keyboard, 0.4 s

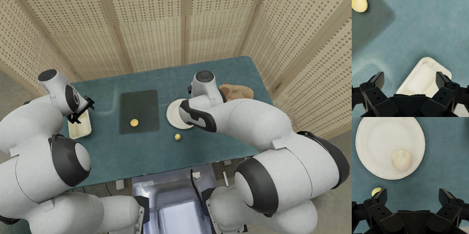R 103 896 439, 1 100 1, 99 -1 12, 85. L -484 877 428, -1 100 -2, -57 -2 -82, 85. Camera 1063, -1 90 43, 100 1 0

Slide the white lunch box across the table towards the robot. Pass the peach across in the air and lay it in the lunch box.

R> a18 f26 w17 q16 L> a35 f20 w25 e7
